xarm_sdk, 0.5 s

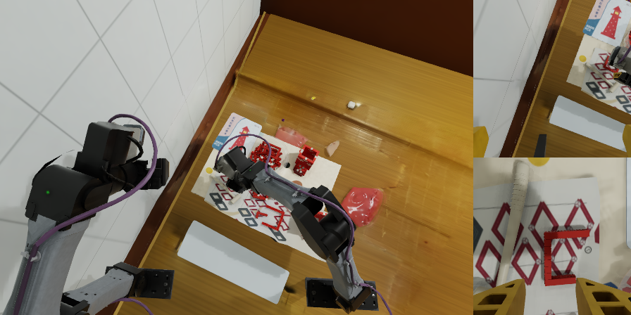R 355 30 65, 22 26 -94, 89 -46 8, 32. L 270 252 409, 48 -1 -88, 0 -100 1, 93. Camera 75 21 997, 36 1 -93, 5 -100 1
right.set_servo_cartesian([355.0, 30.0, 64.9, 175.1, -19.2, 64.4])
right.set_gripper_position(289)
left.set_servo_cartesian([269.5, 252.2, 409.1, 179.4, -28.5, 0.4])
left.set_gripper_position(850)

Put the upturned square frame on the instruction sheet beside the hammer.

right.set_servo_cartesian([386.2, -7.7, 117.7, 176.5, -11.1, 75.8])
right.set_gripper_position(300)
left.set_servo_cartesian([269.5, 252.3, 409.3, 179.4, -28.5, 0.4])
